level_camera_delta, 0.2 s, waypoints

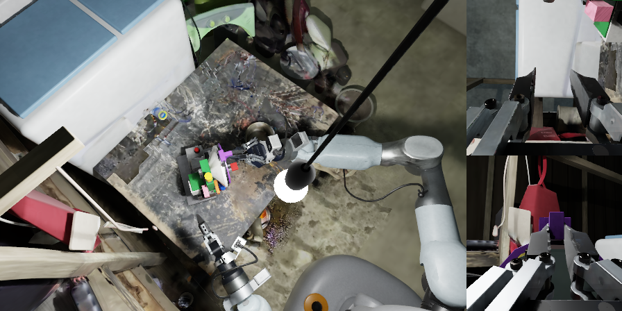R -12 774 271, -81 -53 -26, -29 -2 96, 12. L -98 857 106, -53 1 85, 2 100 0, 31. Camera 1099, 0 94 33, 100 0 0

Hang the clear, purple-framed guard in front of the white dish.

R500506500500500500488 L500500500500500500501
